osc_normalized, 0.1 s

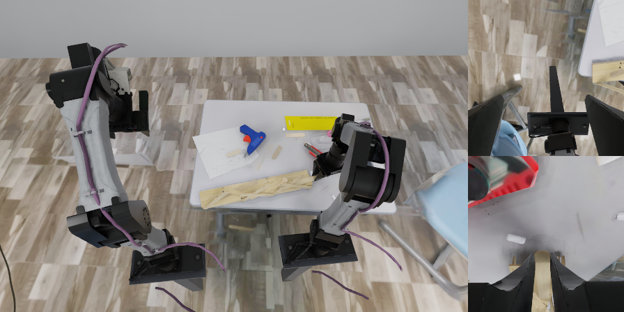R 232 -286 30, -1 0 -100, -98 -20 1, 16. L 274 275 317, 45 0 -89, -1 -100 -1, 87. Camera -165 26 863, 52 -3 -85, -9 -100 -3

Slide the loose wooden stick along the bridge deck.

[0.006, 0.002, 0.000, 0.000, 0.000, -0.027, 0.79, 0.000, 0.000, 0.000, 0.000, 0.000, 0.000, -1.00]
